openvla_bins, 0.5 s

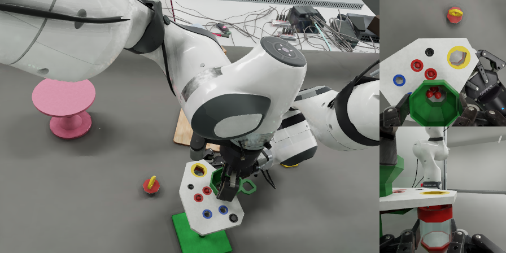R 10 139 777, -86 26 -43, -47 -72 51, 40. L 77 123 682, -15 64 75, 19 -73 66, 68. Camera 787, 14 -64 -75

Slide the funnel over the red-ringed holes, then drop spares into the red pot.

128 128 128 128 128 128 2 125 126 129 128 128 128 84
